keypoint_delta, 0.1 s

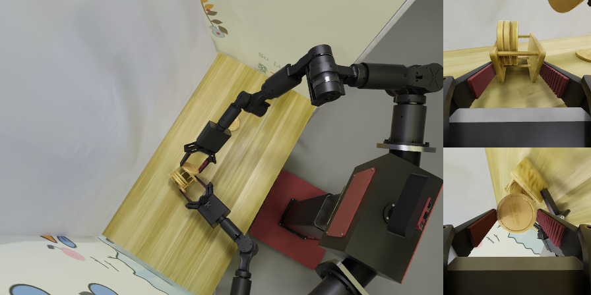R -127 1332 211, -55 61 -57, 82 51 -25, 75. L -144 1439 156, -64 38 67, 72 0 69, 75. Camera 1478, 0 98 21, 100 0 0

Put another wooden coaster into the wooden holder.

R493529497486475515462420451 L500500500495500496505500504
